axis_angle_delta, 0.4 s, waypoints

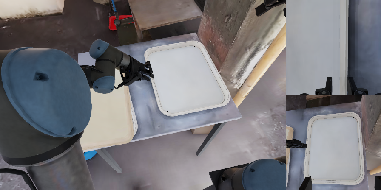R 349 -388 468, 50 19 -85, 4 -98 -20, 88. L 541 -99 84, 5 -62 -78, 5 78 -62, 25. Camera -2 -2 723, 57 -6 -82, -19 -98 -7

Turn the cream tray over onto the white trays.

left position: -6.6 6.1 -0.1; rotation: 1.00 -0.04 -0.02 21.2; gripper: 2.5
